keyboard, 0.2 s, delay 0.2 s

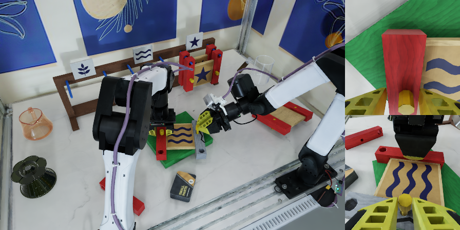R 97 607 559, -89 39 -22, -23 2 97, 14. L -36 634 551, 2 100 0, 100 -2 2, 32. Camera 693, 0 70 71, 100 0 0

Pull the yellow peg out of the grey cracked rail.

R> r1 x6 L> x6
